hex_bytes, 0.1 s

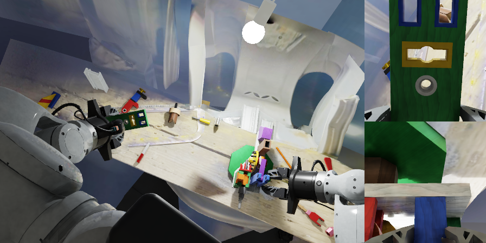R 228 875 129, -69 70 17, -23 1 -97, 22. L -172 787 271, 30 83 47, 24 41 -88, 46. Camera 972, 0 94 33, 100 0 0

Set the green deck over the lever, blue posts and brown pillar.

8027FC7FB7EA8017EDFFF92183F79F7FC880931FFF
